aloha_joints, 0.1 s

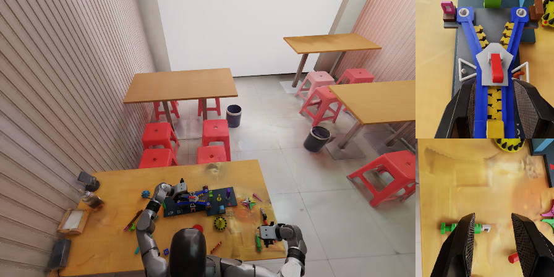R joints 56 -87 -37 16 46 -46 76, 148 -302 132, 24 58 -77, 97 -8 24, 31. L joints -85 43 -69 43 -40 14 -71, 367 51 116, 5 -68 -73, -100 -7 1, 33. Camera -74 -67 1085, 67 -2 -74, -6 -100 -3
[-1.487, 0.758, -1.204, 0.753, -0.700, 0.252, -1.240, 0.40, 0.984, -1.523, -0.651, 0.277, 0.804, -0.795, 1.334, 0.38]

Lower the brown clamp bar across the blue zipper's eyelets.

[-1.491, 0.750, -1.195, 0.774, -0.708, 0.241, -1.256, 0.41, 0.984, -1.523, -0.651, 0.277, 0.804, -0.795, 1.334, 0.39]
